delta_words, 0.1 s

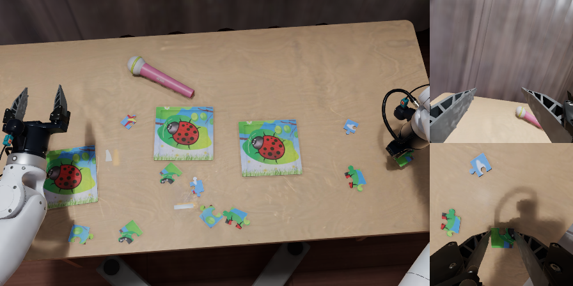R 446 1048 404, 0 100 1, 86 0 52, 40. L -369 897 480, 5 -2 100, 96 -26 -5, 83. Camera 1091, 0 93 37, 100 0 0

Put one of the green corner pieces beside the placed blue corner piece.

R left 13 up 6 away 4 tipaway 1 cw 5 tipleft 1 close 4
